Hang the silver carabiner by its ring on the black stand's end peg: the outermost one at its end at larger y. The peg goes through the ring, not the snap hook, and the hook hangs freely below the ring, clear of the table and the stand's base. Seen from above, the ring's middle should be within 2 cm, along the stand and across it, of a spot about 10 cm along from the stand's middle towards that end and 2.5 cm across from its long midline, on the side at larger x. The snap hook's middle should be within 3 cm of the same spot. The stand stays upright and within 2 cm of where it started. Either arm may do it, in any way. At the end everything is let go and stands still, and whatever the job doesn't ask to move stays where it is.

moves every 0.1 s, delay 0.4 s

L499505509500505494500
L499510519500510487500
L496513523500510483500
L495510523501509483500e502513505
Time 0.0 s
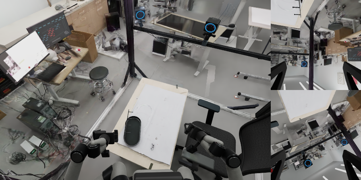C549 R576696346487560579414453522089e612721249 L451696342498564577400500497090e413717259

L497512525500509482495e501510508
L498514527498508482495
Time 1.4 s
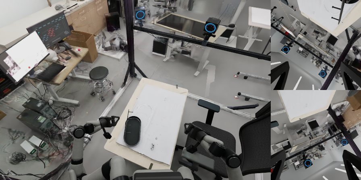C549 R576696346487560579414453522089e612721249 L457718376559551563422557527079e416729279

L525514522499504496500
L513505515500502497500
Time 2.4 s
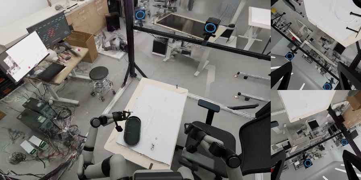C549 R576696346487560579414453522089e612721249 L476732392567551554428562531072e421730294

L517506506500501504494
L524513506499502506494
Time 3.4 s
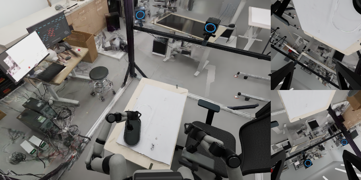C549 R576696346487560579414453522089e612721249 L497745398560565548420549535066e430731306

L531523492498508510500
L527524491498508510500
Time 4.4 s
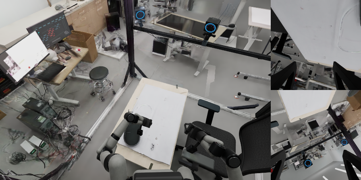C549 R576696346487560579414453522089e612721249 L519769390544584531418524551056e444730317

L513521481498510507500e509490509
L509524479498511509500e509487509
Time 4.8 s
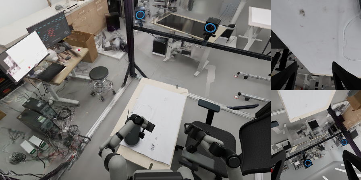C549 R576696346487560579414453522089e612721249 L524778385536590525422514561055e447728321

L505521478498511509500
L506518479497509506500e509487508
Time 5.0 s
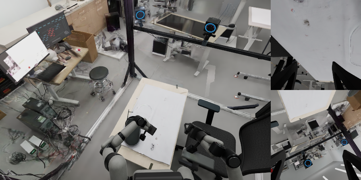C549 R576696346487560579414453522089e612721249 L526783380532593520426511566055e449727322

L504515483497508506500e509483510
L501510490499509506500
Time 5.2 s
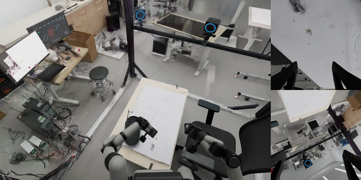C549 R576696346487560579414453522089e612721249 L526787377527595518429507570055e451725323

L503511490499508506500
L504510488498506504500
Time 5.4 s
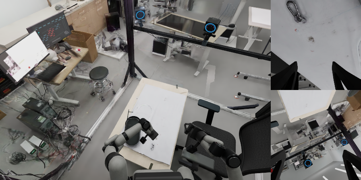C549 R576696346487560579414453522089e612721249 L527792372522597514434504575055e453724324

L503509490498506503500e509485507
L500508491498505504500e509481508
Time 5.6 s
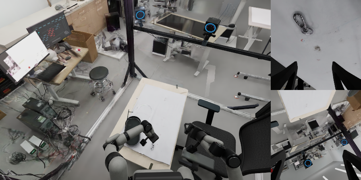C549 R576696346487560579414453522089e612721249 L527795369519598511438503579055e454722326

L500504496500504503500
L503501498500504502500
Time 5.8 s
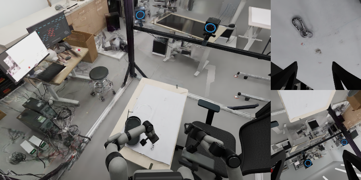C549 R576696346487560579414453522089e612721249 L528797367515598509442501582055e456720327

L502504496499504502500
L502506494499503502500e508489505
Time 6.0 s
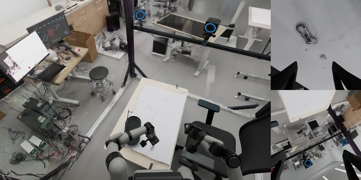C549 R576696346487560579414453522089e612721249 L527800364512599506446501584055e458718328

L501505495499503502500e508486505
L502502497500503502500
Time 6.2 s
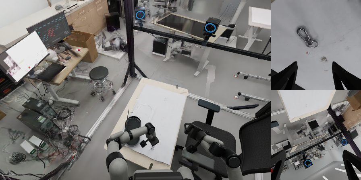C549 R576696346487560579414453522089e612721249 L527800364511599506448500585055e459716329

L503501499
L502501499
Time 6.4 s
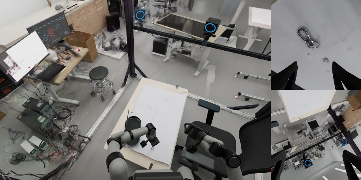C549 R576696346487560579414453522089e612721249 L527801363509599505450500586055e460716329

Le503496501
hold
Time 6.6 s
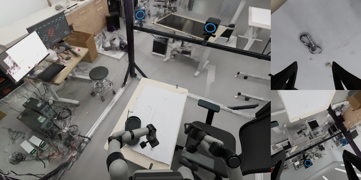C549 R576696346487560579414453522089e612721249 L527802361507600504452500587055e462713330

hold
L502500500
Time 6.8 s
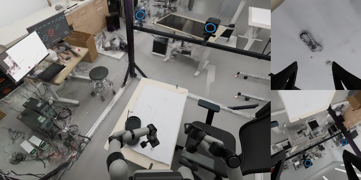C549 R576696346487560579414453522089e612721249 L528802361507600504452500588055e462713331

hold
hold
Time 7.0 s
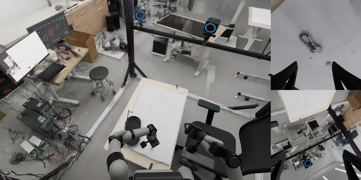C549 R576696346487560579414453522089e612721249 L527802361507600505453499588055e462712331

hold
hold
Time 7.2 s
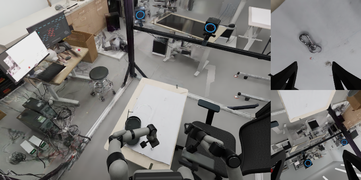C549 R576696346487560579414453522089e612721249 L527802361507600505453499588055e462712331

hold
hold
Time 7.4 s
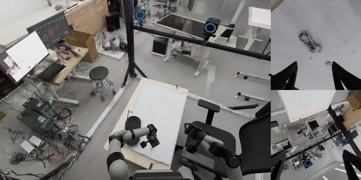C549 R576696346487560579414453522089e612721249 L527802361507600505452499588055e462712331

hold
L501508501
L501516502
L501520502
L501520498
L502512498e510495502
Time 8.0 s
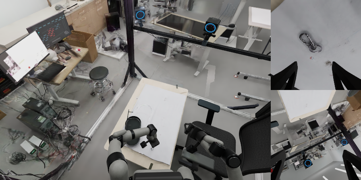C549 R576696346487560579414453522089e612721249 L528803361507600505453499588055e463712331

L502509499e511492503
L502507503
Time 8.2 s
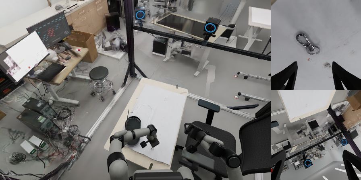C549 R576696346487560579414453522089e612721249 L527806363507600505452499588055e464713331

L503506505
L502506501
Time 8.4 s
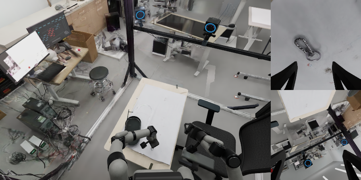C549 R576696346487560579414453522089e612721249 L527810362507600504452500588055e466714331

L502507499
L501508499e509495501
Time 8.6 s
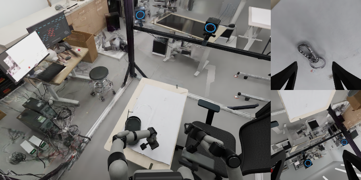C549 R576696346487560579414453522089e612721249 L527812361507600503453500588055e468713331

L501508499e510494501
L501504501
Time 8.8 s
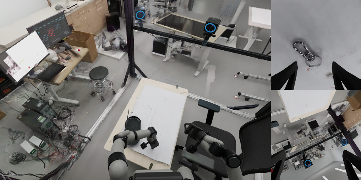C549 R576696346487560579414453522089e612721249 L528813363507600505452499588055e469713331

L503500504
L501500502
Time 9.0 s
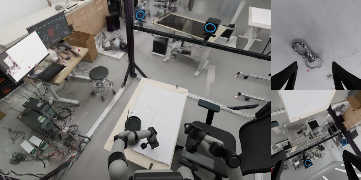C549 R576696346487560579414453522089e612721249 L528814362507600504452500588055e470713331

L500500501
hold
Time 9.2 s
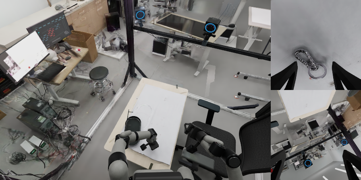C549 R576696346487560579414453522089e612721249 L528817361506600503453500588055e472713331

hold
L502499502500501500495
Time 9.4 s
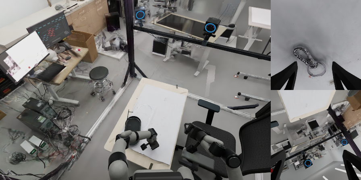C549 R576696346487560579414453522089e612721249 L528817361507600504453500588055e472713331

L502499503500501500495
L502499502500500500492
L500499501500500500492
L500499501500500500492
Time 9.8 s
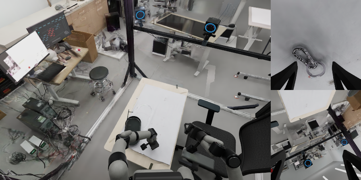C549 R576696346487560579414453522089e612721249 L528817362507600504453500588054e472713331

L500499501500500500492
L499499501500499500492
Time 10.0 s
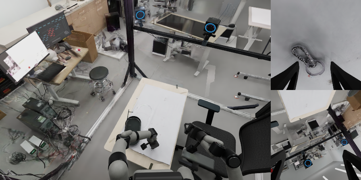C549 R576696346487560579414453522089e612721249 L528817362507600504453500589048e473713331

L500500501500499500492
L500500501500500500492
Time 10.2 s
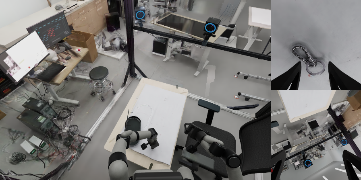C549 R576696346487560579414453522089e612721249 L529816362507600504454500589041e473713331

L499500500500500500492
L499500500500500500492
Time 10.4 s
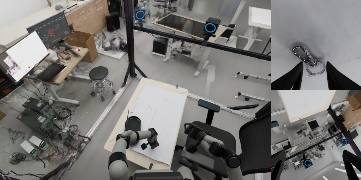C549 R576696346487560579414453522089e612721249 L529816362507600504453500589035e473713331

L499500500500500500495
L500500500500500500495
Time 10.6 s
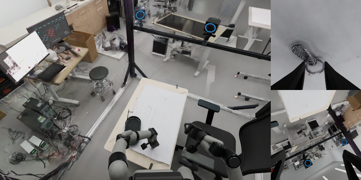C549 R576696346487560579414453522089e612721249 L529816362507600504453500588029e473713331

L500493500500500500506
L500486500
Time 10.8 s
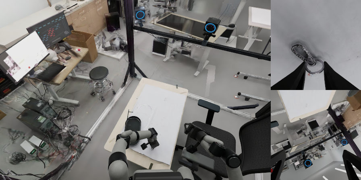C549 R576696346487560579414453522089e612721249 L529816362507600504453500588028e473713331

L499479501500497500500
L496476503501493500500
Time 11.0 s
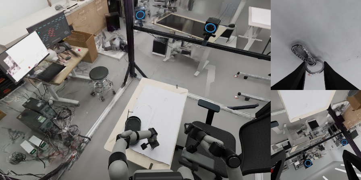C549 R576696346487560579414453522089e612721249 L529816362507600504453500588028e473712331

L493476504501487501500
L492478503500482501500
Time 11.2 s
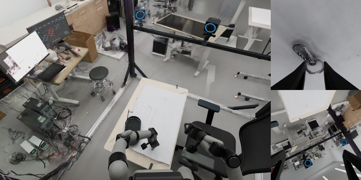C549 R576696346487560579414453522089e612721249 L529815362508600503453501589028e472712332

L491479503500481501500
L490480503500481501500
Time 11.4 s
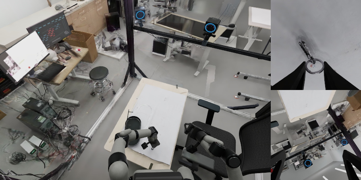C549 R576696346487560579414453522089e612721249 L530810362508600503451501587028e470709332

L490481504501481500500
L491481505501481500500
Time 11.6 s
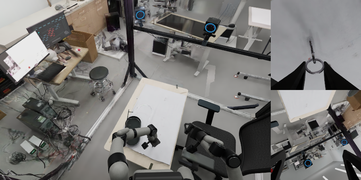C549 R576696346487560579414453522089e612721249 L529805362508600505442501581028e467708332

L489483505500481500500
L489483506501481500500
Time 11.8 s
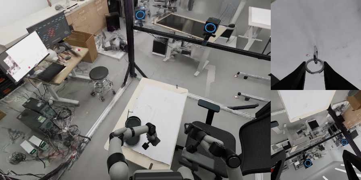C549 R576696346487560579414453522089e612721249 L528801362506600505431501573028e463706332

L488484506501481501500
L487485505500481501500
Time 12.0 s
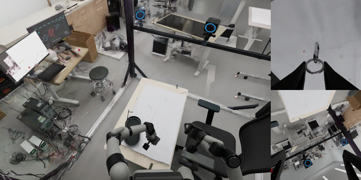C549 R576696346487560579414453522089e612721249 L526797362506600506422501563028e459704332

L486487504500481501500e479498493
L486488504501481500500e478500491
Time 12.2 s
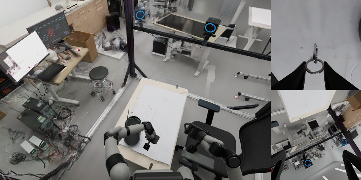C549 R576696346487560579414453522089e612721249 L525794363505600506414501551028e456702331

L487490503500480500500
L485492501499480501500
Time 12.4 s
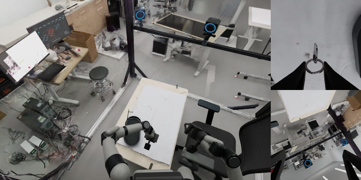C549 R576696346487560579414453522089e612721249 L523790364504600507408501539028e452700330

L485492502499481501500
L485492502500481500500
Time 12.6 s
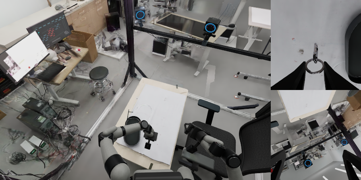C549 R576696346487560579414453522089e612721249 L521787365502600509404500526028e449699329

L484492503500481500500
L484492503500481501500e484503491
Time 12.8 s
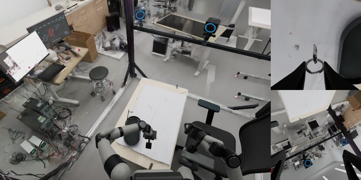C549 R576696346487560579414453522089e612721249 L519785366501600509401500512028e445698327

L484493504500481501500e485504491
L486495502499481499500
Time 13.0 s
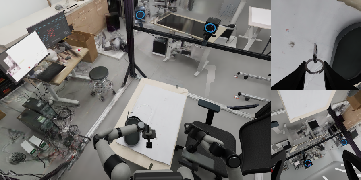C549 R576696346487560579414453522089e612721249 L516783366500600508400501498028e442698325

L483497500498481500500
L483497500499480501500
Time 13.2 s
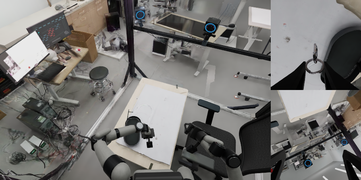C549 R576696346487560579414453522089e612721249 L513781367499600509401500485028e440697324

L485496502500480500500
L486497501499481500500
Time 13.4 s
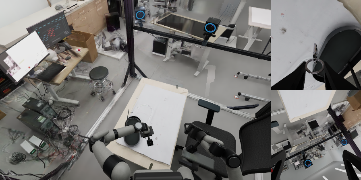C549 R576696346487560579414453522089e612721249 L511779369498600510404501471028e437697322

L484498501499481500500
L484497502499481500500
